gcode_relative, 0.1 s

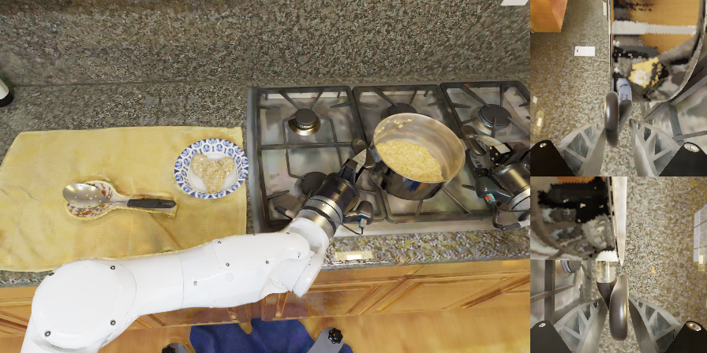R 603 -547 169, 98 16 -10, 10 1 100, 17. L 588 -277 167, 74 -66 -10, -8 7 -99, 22. Camera 171 -8 770, 54 -7 -84, -10 -99 2

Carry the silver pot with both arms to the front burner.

T1 G91 G1 X-2.9 Y-12.8 Z-0.9 A0.0 B0.1 C-0.5 S0.0
T2 G91 G1 X-0.3 Y-12.9 Z-0.9 A0.1 B0.0 C-0.6 S0.0
